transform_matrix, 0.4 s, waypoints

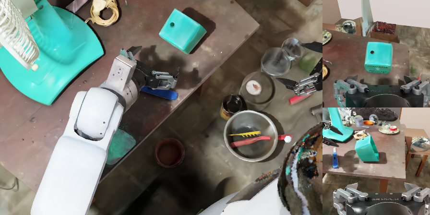R 298 -336 133, 79 20 -58, 27 -96 3, 103. L 497 -115 104, 29 -75 -60, -93 -37 0, 103. Camera 76 201 1218, 27 -20 -94, -60 -80 0
right matrix: 0.556 0.269 0.786 0.298 0.177 -0.963 0.204 -0.336 0.812 0.025 -0.583 0.133; gripper: 0.103
left matrix: 0.221 -0.931 0.292 0.497 -0.557 -0.366 -0.746 -0.115 0.801 0.002 -0.599 0.104; gripper: 0.103

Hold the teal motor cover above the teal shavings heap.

left matrix: 0.180 -0.953 0.243 0.515 -0.571 -0.303 -0.763 -0.150 0.801 -0.001 -0.599 0.101
